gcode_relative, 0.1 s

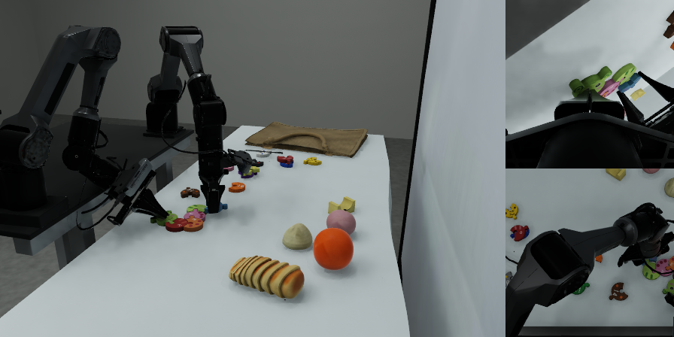R 185 -121 23, 76 22 -62, 21 81 55, 0. L 279 -40 26, 0 0 -100, -41 91 0, 49. Camera 627 -930 459, -25 91 -34, 96 27 0

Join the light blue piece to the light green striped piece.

T2 G91 G1 X0.0 Y0.0 Z0.0 A0.0 B0.0 C0.0 S5.9
